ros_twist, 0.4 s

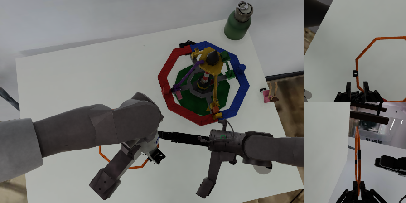R 326 -18 139, 38 90 -21, -9 26 96, 6. L 276 14 174, -6 -5 -100, 79 60 -8, 25. Camera 156 33 960, 31 -6 -95, -21 -98 0

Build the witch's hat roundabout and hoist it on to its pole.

right_twist: {linear: {x: 0.000, y: 0.000, z: 0.000}, angular: {x: 0.00, y: 0.00, z: 0.00}}
right_gripper: {position: 0.000}
left_twist: {linear: {x: 0.023, y: 0.027, z: 0.018}, angular: {x: -0.13, y: 0.06, z: 0.35}}
left_gripper: {position: 0.026}
